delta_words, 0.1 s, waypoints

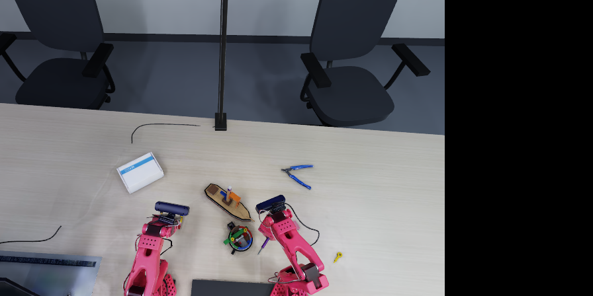R 155 807 238, 1 100 0, 81 -1 -59, 7. L -140 785 273, 6 88 47, 99 1 -14, 26. Camera 878, 2 82 57, 100 -3 0

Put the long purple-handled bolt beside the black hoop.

R left 20 near 30 ccw 38 close 7 L right 0 tipaway 0 close 1
